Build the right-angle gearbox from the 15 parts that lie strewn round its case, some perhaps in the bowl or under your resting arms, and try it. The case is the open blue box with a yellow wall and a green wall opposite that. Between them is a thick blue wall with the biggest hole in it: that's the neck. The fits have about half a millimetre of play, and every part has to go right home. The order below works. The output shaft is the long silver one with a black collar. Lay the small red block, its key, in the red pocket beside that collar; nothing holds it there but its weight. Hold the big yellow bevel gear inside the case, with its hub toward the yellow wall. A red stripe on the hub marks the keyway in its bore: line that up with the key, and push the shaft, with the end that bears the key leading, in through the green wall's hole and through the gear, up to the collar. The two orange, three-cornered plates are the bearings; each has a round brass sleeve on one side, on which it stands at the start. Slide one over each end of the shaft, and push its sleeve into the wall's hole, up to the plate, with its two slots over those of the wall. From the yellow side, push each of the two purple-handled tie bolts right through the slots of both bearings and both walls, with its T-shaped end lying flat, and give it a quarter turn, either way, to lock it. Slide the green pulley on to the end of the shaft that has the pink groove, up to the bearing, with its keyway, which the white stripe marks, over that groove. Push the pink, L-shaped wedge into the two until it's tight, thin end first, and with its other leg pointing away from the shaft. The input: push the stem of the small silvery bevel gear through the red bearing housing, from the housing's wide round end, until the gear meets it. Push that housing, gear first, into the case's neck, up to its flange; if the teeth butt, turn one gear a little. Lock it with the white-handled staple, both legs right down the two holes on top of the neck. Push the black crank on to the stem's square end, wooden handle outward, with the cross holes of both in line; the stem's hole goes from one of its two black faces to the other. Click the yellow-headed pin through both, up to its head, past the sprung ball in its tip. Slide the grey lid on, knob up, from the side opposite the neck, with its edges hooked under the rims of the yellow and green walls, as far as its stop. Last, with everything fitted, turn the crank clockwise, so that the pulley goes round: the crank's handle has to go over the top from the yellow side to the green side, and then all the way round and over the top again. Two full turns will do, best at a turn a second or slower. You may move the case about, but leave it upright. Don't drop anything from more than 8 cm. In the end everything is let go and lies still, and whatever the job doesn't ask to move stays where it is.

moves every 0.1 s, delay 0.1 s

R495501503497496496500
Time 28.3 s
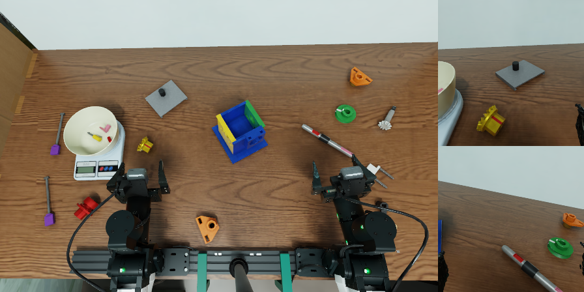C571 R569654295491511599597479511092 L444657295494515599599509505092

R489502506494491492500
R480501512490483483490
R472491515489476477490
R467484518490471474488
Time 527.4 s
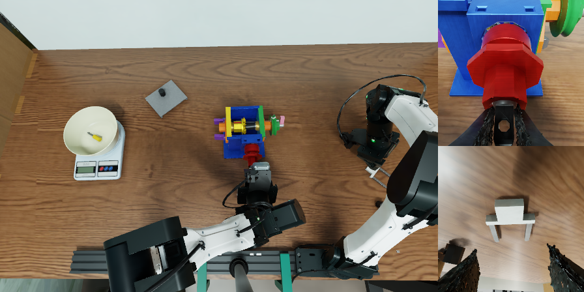C571 R615687301535587465568501573048 L519676295499547588600501501011

L499501507
L500500508
L500500510
L500500509
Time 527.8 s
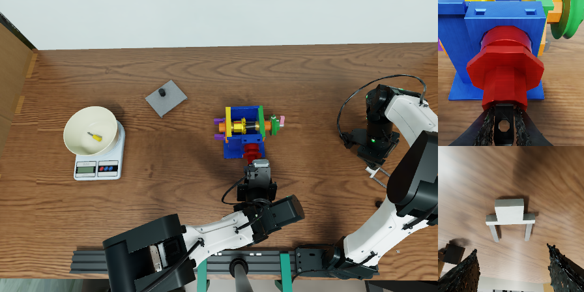C571 R615687301535587465568501573048 L519677296499547588600502500011

L500499509
L500499509
L500499509
L500499509
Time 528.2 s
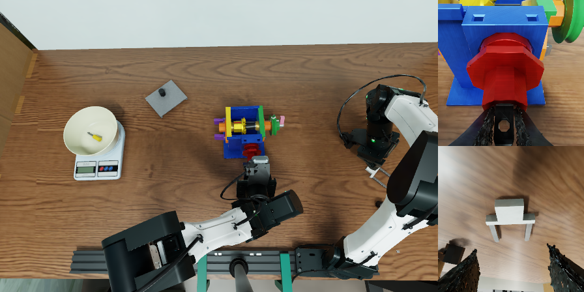C571 R615687301535587465568501573048 L519677299499548588600501500011

L500499510
L500499509
L500499510
L501499511
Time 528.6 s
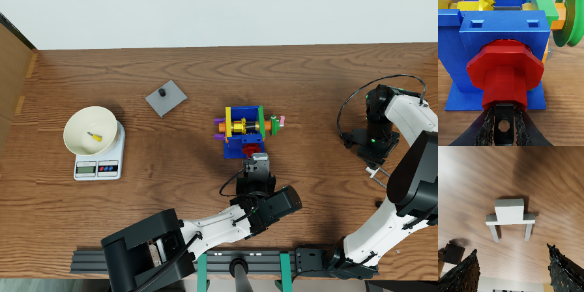C571 R615687301535587465568501573048 L519677301500548588600502499011

L501499510502498501490
L501499511
L501499512
L501499512
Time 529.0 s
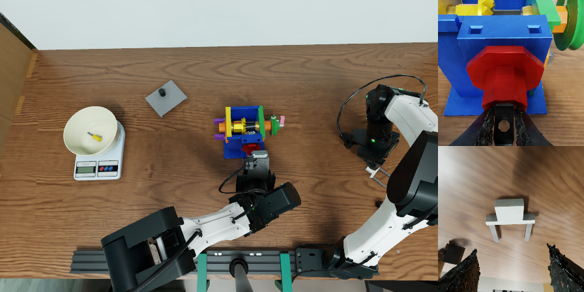C571 R615687301535587465568501573048 L519677302500548588600502499011

L501499509502498501490
L501499508502498501490
L501499507502498501490
L501499507502498501490
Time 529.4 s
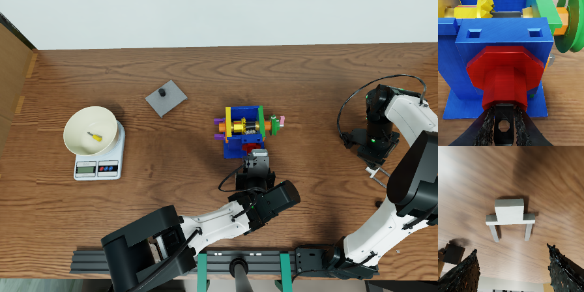C571 R615687301535587465568501573048 L519677303500548588600502499011

L501499507502498500490
L500500500500500500490
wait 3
R499504500 L500500501500500500514
R499507500 L500500501500500500507
R498513500501501500507 L500500500500500500513
R497518498500501500507 L499501500500500500506
R497521494
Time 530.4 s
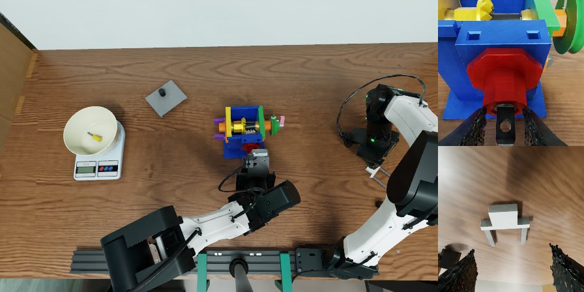C571 R615689302536588468569498573055 L519676303500547588600501499025

R498521492 L499501500
R500519491 L499493495
R502518491 L499486490
R503516491 L500476487499504500500
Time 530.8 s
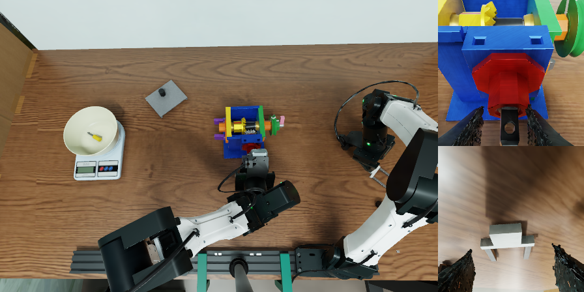C571 R615693301536588468569498572055 L517674303499547588600503500025

R503514491497500501500 L502472488499507498500
R502511492497500501495 L498469495498520498521
R501509492497499501495 L491474501496533502521
R501508493497499501500 L486483505494544508526
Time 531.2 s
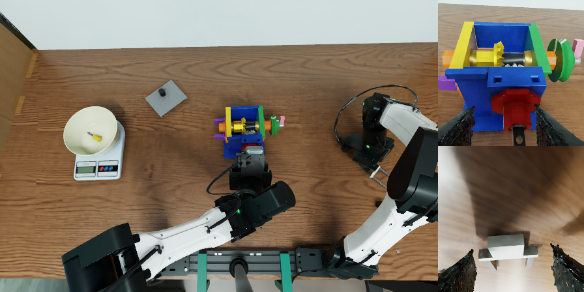C571 R616696300536588468570498572051 L512658303510541591599494491046

R500507493497499501500 L491490505493551511517
R501506495 L500497501493557511515
R500505494 L506498497494562509508
R501505495 L509500492494565507500
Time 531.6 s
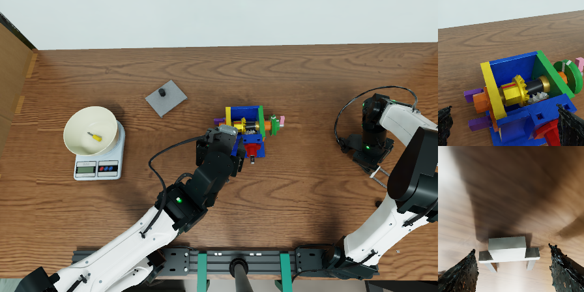C571 R616696300536588468569498572051 L500650311532544584593501464068

R501505495 L513494490494567503500
R500505495 L515481492497568497500
R500505495 L514473495500568493500
R500505495 L511473495502567490500
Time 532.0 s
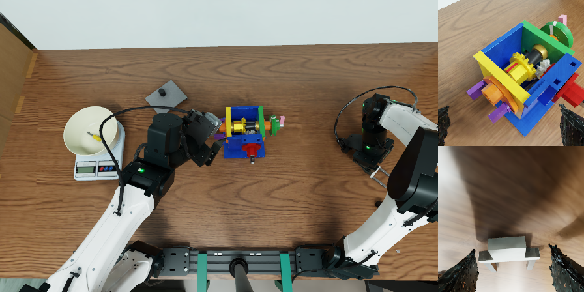C571 R616696300536588468569498572051 L491652315563561549562499422070

R500505495 L508471497505565486500
R500505495 L509470501510553483500
R501505495 L510472508517541481500
R501503497 L512477507517527483500
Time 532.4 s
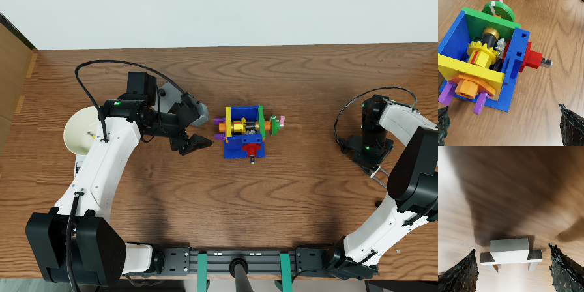C571 R616697299535587467569500572051 L488649314579561506516489402070

R501501498 L512482507513517485500
L512486504507510487500
L511488503502506488500
L510490502498504489500
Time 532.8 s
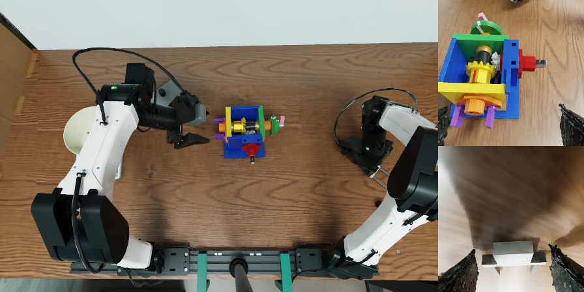C571 R616697299535587466569500572051 L489647315582557503503502400070

L510491502497502489500
L510492503497502489500
L510492502496501490500
L510492502496501490500
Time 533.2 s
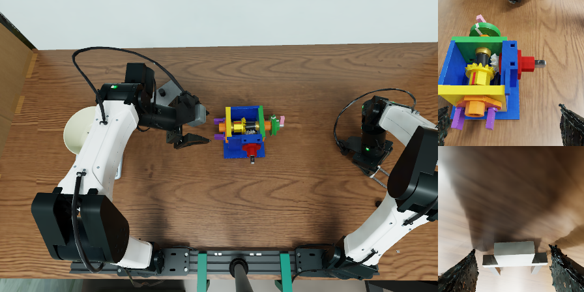C571 R616697299535587466569501572051 L489647315582557503502502400070

L510492502496501490500
L510492502496501490500
L510492502495501490500
L510492502495501490500
L509492502496501490500
L509492502497501491500
L508492502497501491500
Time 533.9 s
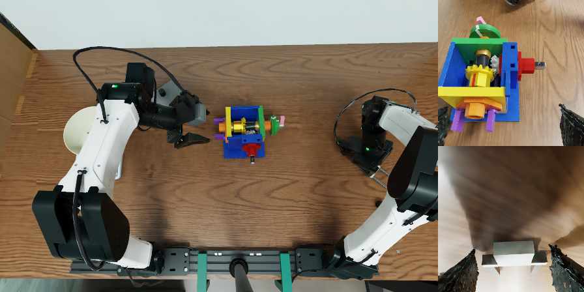C571 R616697299535587466569500572051 L489647315583556502501502400070

L508492501497501491500
L508493501497501491500
L508493501496501491500
L508493501496501492500
L508493502497501492500
L508493502497501492500
L508493502497501492500
L508493502497501492500
L508493502497501492500
L508493501497501492500
L508493501497501492500
L507493501497501492500
L507493501497501493500
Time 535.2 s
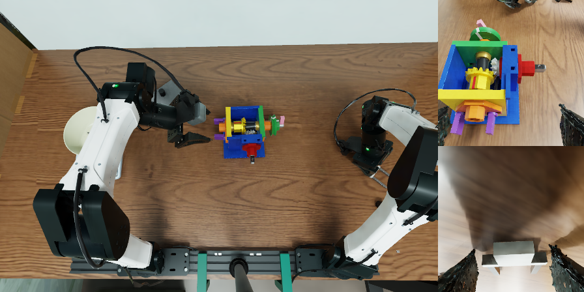C571 R616697299535587466569500572051 L490646316584555502501501400070

L506494501498501493500
L506494500498501494500
L506494500498501494500
R500500500500500500460 L506494500498501494500
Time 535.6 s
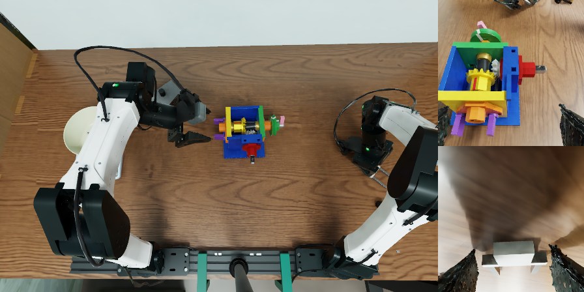C571 R616697299535587466569500572051 L490646316584554502501501400070

R500500500500500500460 L506494500498501494500
R500500501500500500471 L506494500498501494500
R500500500500500500478 L505495500498501495500
R500500500500500500478 L504496499498500496500
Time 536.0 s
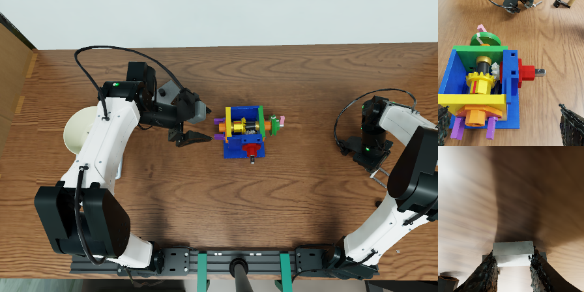C571 R616697299535587466569500572023 L491645316586552501501500400070

R500500500500500500478 L502497499
L502498499
hold
hold
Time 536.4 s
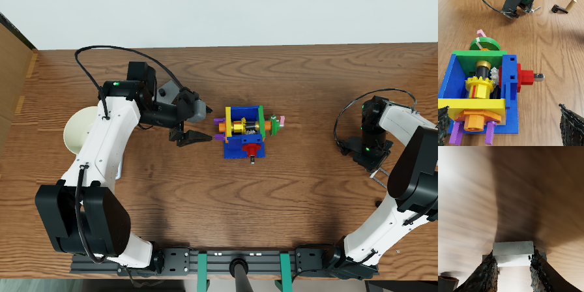C571 R616697299535587466569500572023 L491645316587550500501499400070

hold
R500493500
R500486500
R493472503504502501490
R486457506509503502490
R470445515519506505490
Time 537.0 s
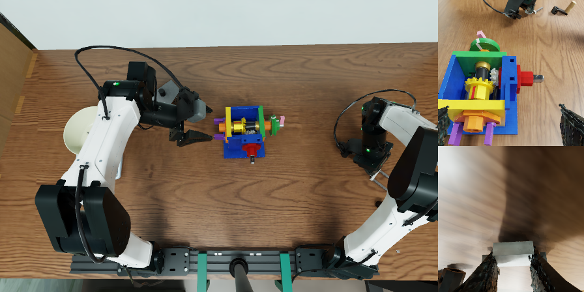C571 R615695296534586463569504572023 L491645316587550500501499400070

R456442521527510507490
R441445523530511511490
R434451519530513513490
R431456514529514516490
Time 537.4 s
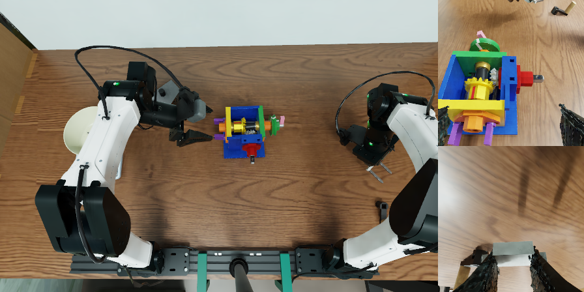C571 R604678301528595483574490567023 L491645316587550500501498400070

R429459509528515517490
R428461508528516518490
R427461508528516519490
R426463510529517519490
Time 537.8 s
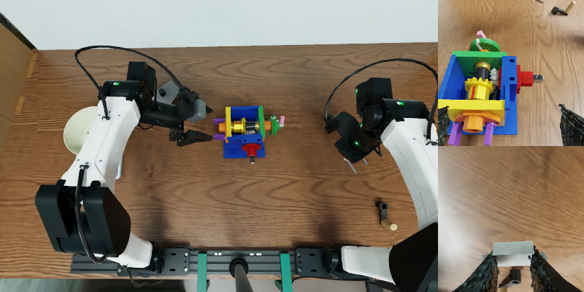C571 R583665305516598511582481554023 L491645316587550500501498400070

R427464508528517520490
R427467506528518520490
R429468505527518520490
R431470504527519520490
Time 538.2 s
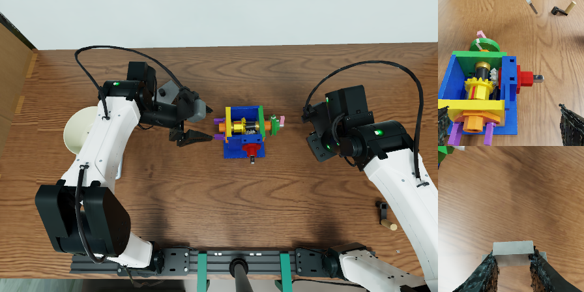C571 R559654310502591542590479539023 L491645316587550500501498400070

R436472505527521519490
R439475505528522519490
R442477506529523519490
R452486506526522517490
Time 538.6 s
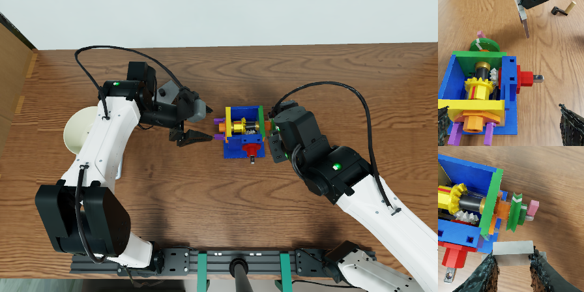C571 R533646313492572569596488523023 L491645316587550500501498400070

R462497506522521514490
R482508503513516507490
R496510500507512503490
R503504500505508502490
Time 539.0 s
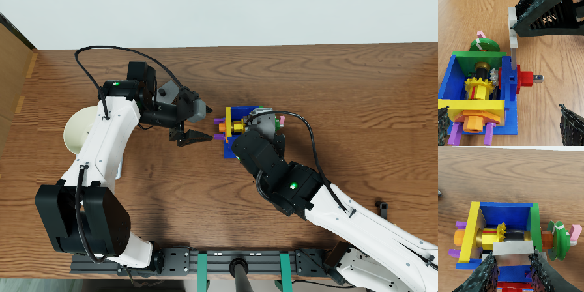C571 R520647315496555584600496507023 L491645316587550500501498400070

R500501500504505503490
R498500499502502502490
R497499498
R496498498
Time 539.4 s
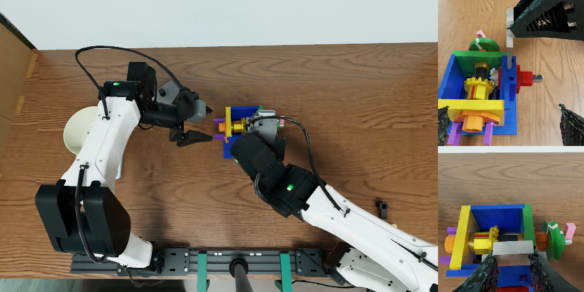C571 R521648315500552585600497502023 L491645316587550500501498400070

R496498498
R496498498
R496498498
R497498498
R498498499
R499499500
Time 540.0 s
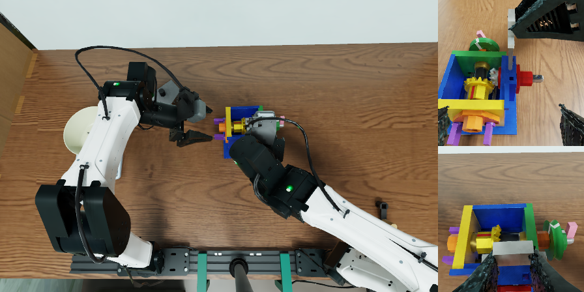C571 R521648315499552585600498502023 L491645316587550500501498400070

hold
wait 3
R498502499
R497505498501500501490
R496508497
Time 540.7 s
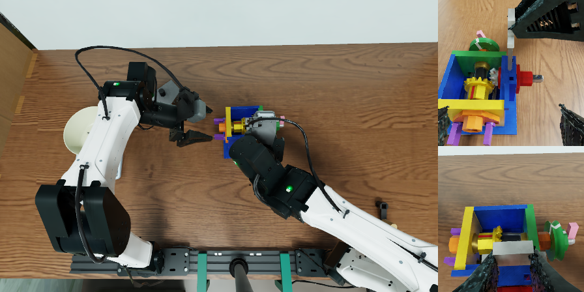C571 R520647315498551586600499502023 L491645316587550500501498400070

R497510497501501500490
R499506498
R500504499
R500503499
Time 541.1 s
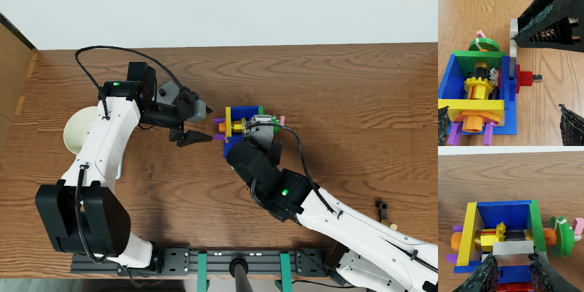C571 R519650314499550587600499502023 L491645316587550500501498400070

R499503500
R500503499
hold
hold
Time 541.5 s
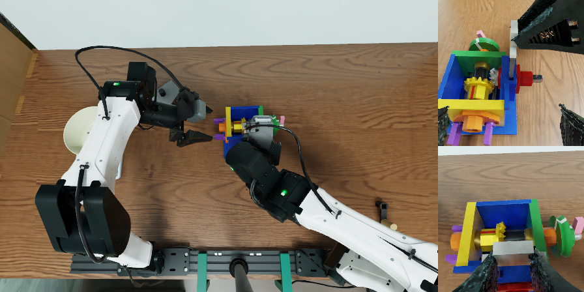C571 R519650314499550587600499501023 L491645316587550500501498400070

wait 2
R500502500
R500503500
R500505500
R500506500
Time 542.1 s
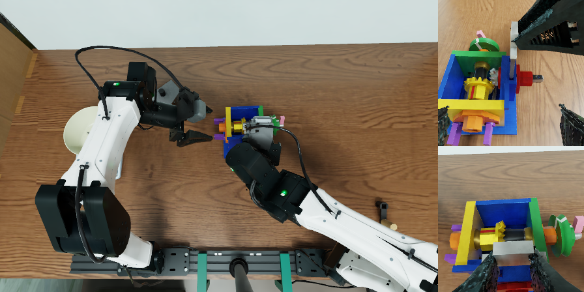C571 R519651314499550587600500501023 L491645316587550500501498400070

R500507500
R500507500
R500508500
R500509500
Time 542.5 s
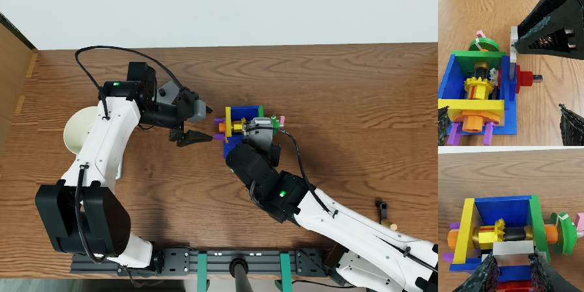C571 R519653314499549587600500501023 L491645316587550500501498400070

R499509500
R499512501
R500500500500500500490
R500500500
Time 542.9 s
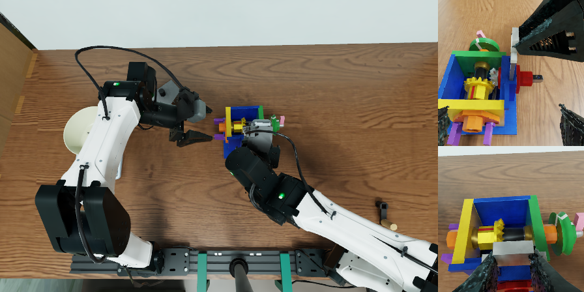C571 R519653313500548588600499500023 L491645316587550500501498400070

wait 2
R501502501
R501503501497499500490
R500505500496498500490
R500506500495498500490
R500507500495498499490
R500508500495497499490
R500510500495497499490
R501512499495498499490
R501514499494498499490
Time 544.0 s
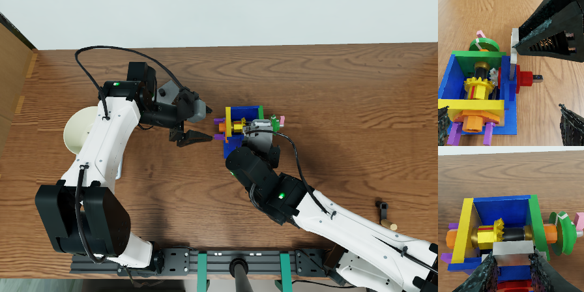C571 R519653314500548588600499501023 L491645316587550500501498400070

R500514498495498498490
R500516498495498499490
R500517497495498499490
R500519497495498499490
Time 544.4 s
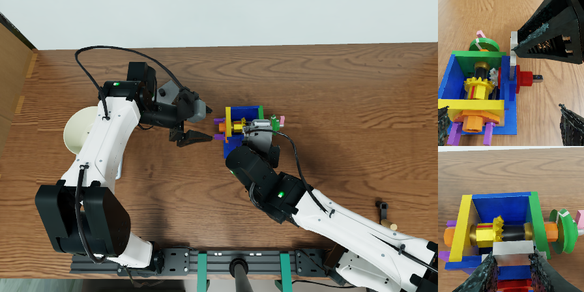C571 R519655314500549587600499501023 L491645316587550500501498400070

R501521498496498499490
R501520497496498499490
R501519497496498499490
R500521498496498499490
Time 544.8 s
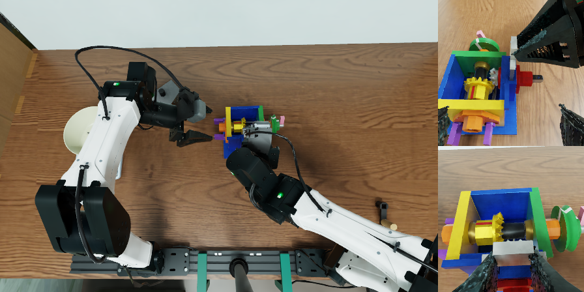C571 R519657314499549587600499501023 L491645316587550500501498400070

R500521498495498498490
R500522498495498498490
R500523498495499499490
R500522498496499499490
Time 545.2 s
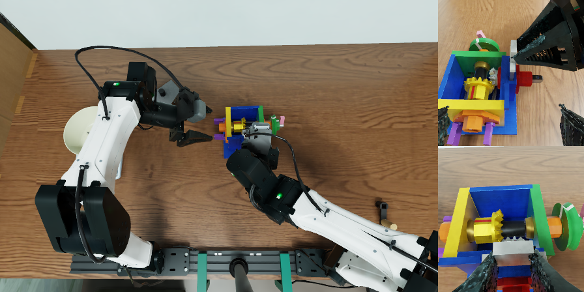C571 R519658314499549587600499502023 L491645316587550500501498400070

R500523498496499499490
R500524499496499499490
R500519498496499500490
R500518498496498500490
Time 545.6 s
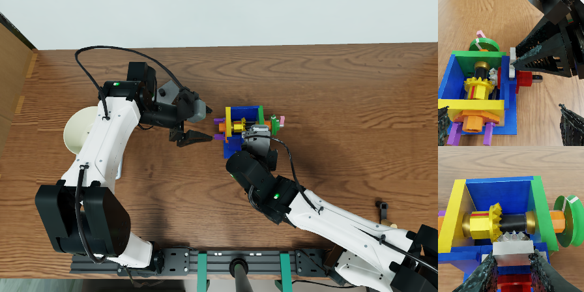C571 R519662314500549587600499501023 L491645316587550500501498400070

R500500500500500500490
hold
hold
hold
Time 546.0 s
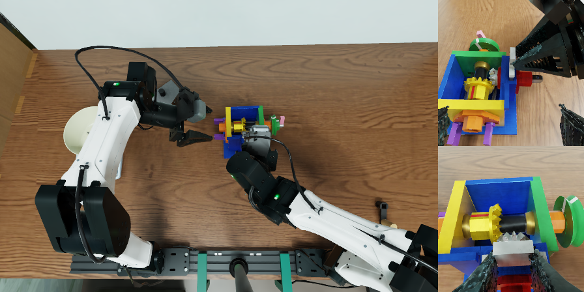C571 R519662314500548588600499501023 L491645316587550500501498400070

R501502500
R501503500498499500490
R501505499497499500490
R500506498496498500490
R501508498496498500490
R500509498496498500490
R501510497496498499490
R501512497496498499490
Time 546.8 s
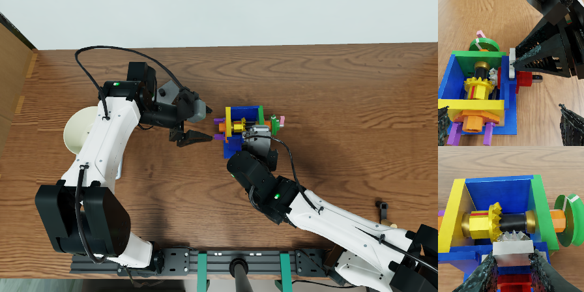C571 R519662314499549587600499501023 L491645316587550500501498400070

R501513497496498499490
R501515496496498498490
R501517496496498498490
R501519497496498499490
R501520497497498499490
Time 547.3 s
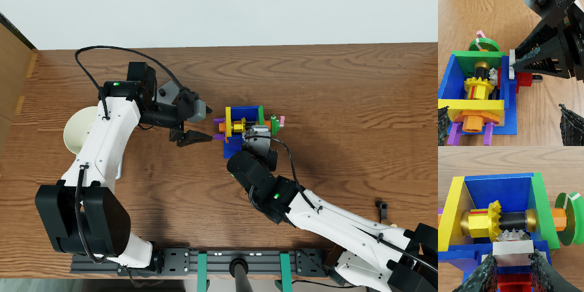C571 R519663314499550587600499501023 L491645316587550500501498400070

R500520498497498499490
R500519498497499499490
R501519498497498499490
R501519498496498499490
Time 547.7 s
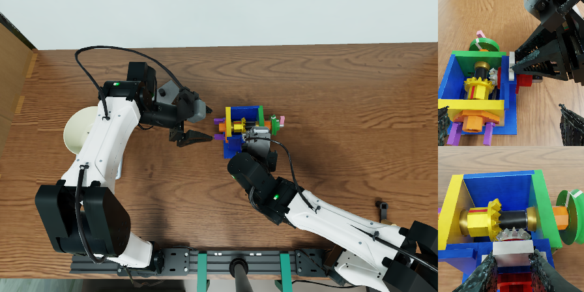C571 R519664314499548588600500501023 L491645316587550500501498400070

R500500500500500500490
hold
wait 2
R500501500500500500514 L493506508499495501500
R499501500500500500507 L486512515498489502500
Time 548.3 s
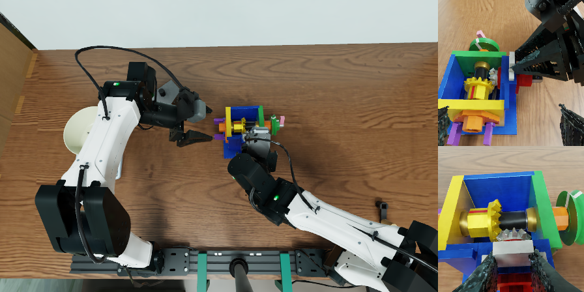C571 R519664314499548588600500501024 L491645316587550501502499400070

R499501500500500500514 L473522527495478505489
R500501500500500500506 L462530536491468507489
R500500500 L455535540487462507488
R500499500 L453539540483459507493
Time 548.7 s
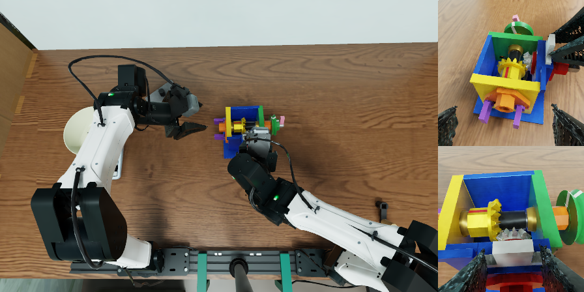C571 R519664314499548588600500501038 L482652328582552524526503404056

R500491495 L452541540482457507494
R501483490 L451542542483456507500
R501467490502497502514 L449545543483455507500
R500452493506495506514 L446551544482454506500
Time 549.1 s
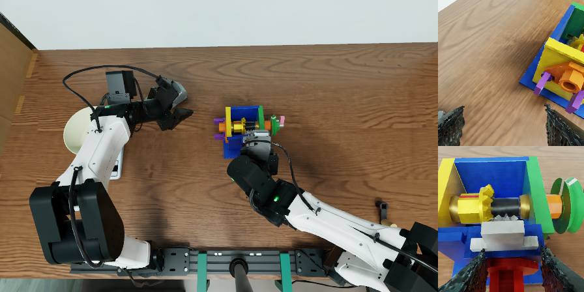C571 R521666311501552586600496502041 L471659340567558547558499418050

R508452506508483508538 L444556544482453506500
R515461517509472507532 L442556543484453507500
R524480521508461502524 L441550545486453508500
R520497517507452497510 L441542549489454509500
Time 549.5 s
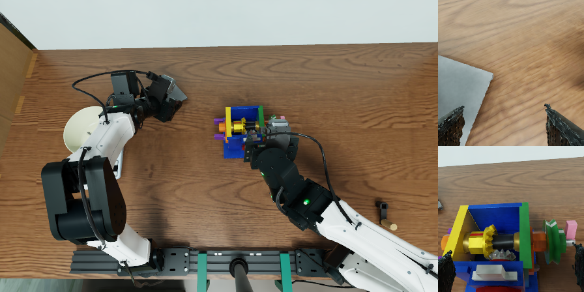C571 R531651317484541590599508514087 L456677354537572559589492455050

R512504513507445497505 L450527543494462508500
R506501509509441499500 L460518533497470507500
R502505506510438501500 L473510521499480506500
R502500506513438504500 L481505516500487505500
